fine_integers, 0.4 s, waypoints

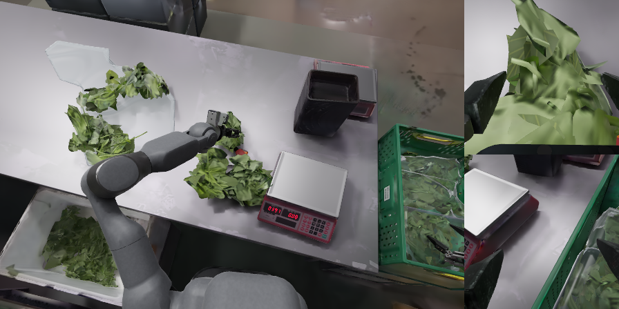R 300 -577 288, 70 39 -59, 48 -88 -2, 88. L 707 124 92, 61 -23 -75, -23 -97 11, 88. Camera 103 37 1076, 43 5 -90, 12 -99 0
30046,-57719,28798,-25321,-6254,-12682,8820,70676,12364,9168,27675,-2674,10017,8753

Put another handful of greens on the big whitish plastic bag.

30046,-57719,28798,-25321,-6254,-12682,8820,70756,12051,6664,27688,-2680,9993,8819
